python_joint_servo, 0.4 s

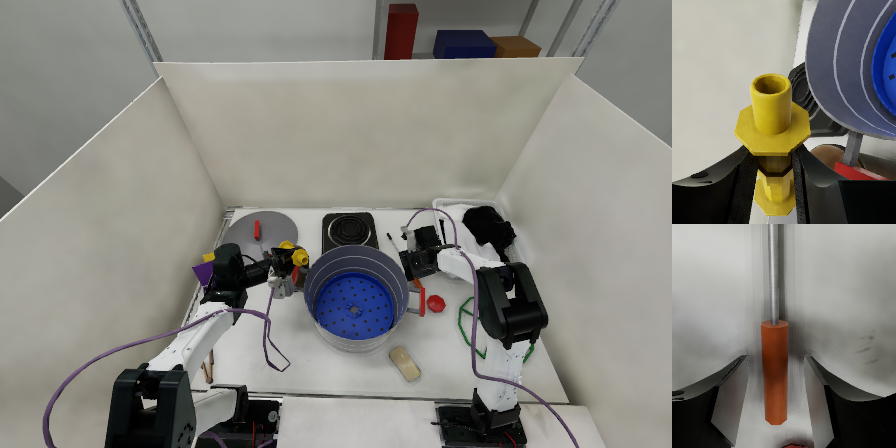R joints 13 116 74 -20 -2 -7, 431 -206 17, 44 14 -88, 33 -94 2, 45. L joints -1 72 39 17 61 72, 353 173 242, 47 -88 -13, -52 -15 -84, 24. Camera -75 35 873, 65 4 -76, 3 -100 -2
right.servo_j([0.220, 2.029, 1.298, -0.352, -0.038, -0.115])
right.gripper.move(0.045)
left.servo_j([-0.014, 1.258, 0.686, 0.300, 1.061, 1.253])
left.gripper.move(0.024)

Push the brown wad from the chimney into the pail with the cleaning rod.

right.servo_j([0.218, 2.031, 1.278, -0.330, -0.054, -0.103])
left.gripper.move(0.000)
